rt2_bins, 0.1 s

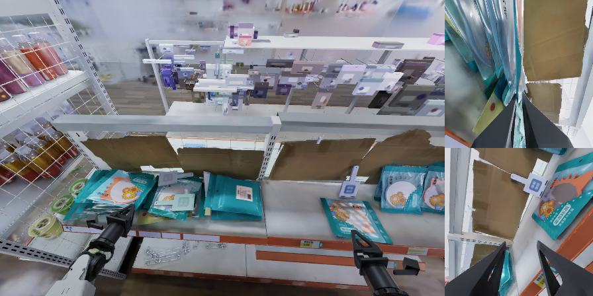R 318 -412 121, 97 -13 -21, -25 -38 -89, 55. L 431 429 109, 95 -9 -28, 25 -24 94, 10. Base. Camera 155 59 723, 71 0 -70, 0 -100 0

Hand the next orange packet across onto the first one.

0 133 140 131 120 123 142 97 119 118 140 128 124 120 255 128 128 128
